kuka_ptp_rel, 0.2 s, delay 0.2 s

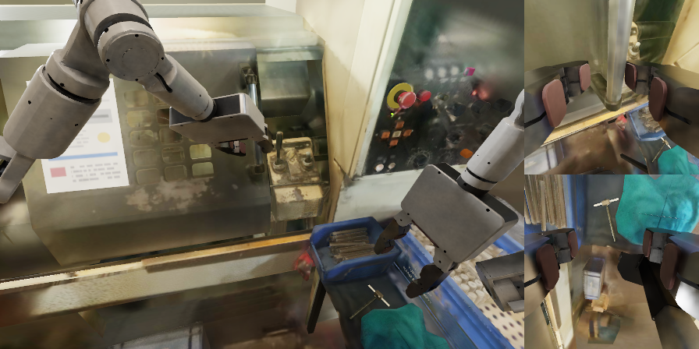R joints 161 -75 59 108 82 -139 -31, 411 -336 236, 5 11 -99, -95 -29 -8, 101. L joints -16 84 140 79 -60 -103 119, 662 26 431, 68 -26 -69, -16 -96 21, 58. Torso joints 314. Base. Camera 58 1 797, 80 0 -60, 0 -100 0

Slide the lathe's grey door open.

L: PTP_REL {A1 -0.14, A2 -0.63, A3 -0.24, A4 0.51, A5 -0.41, A6 -0.93, A7 -0.02}
L: GRIP(57.1)
